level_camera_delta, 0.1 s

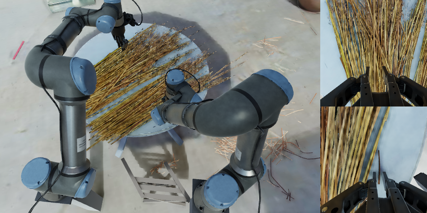R 67 1076 603, 0 100 0, 78 0 -63, 16. L -218 931 943, 0 100 0, 65 0 -76, 30. Camera 1090, 0 86 51, 100 0 0

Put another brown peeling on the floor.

R500500500500500500484 L500500500500500500501
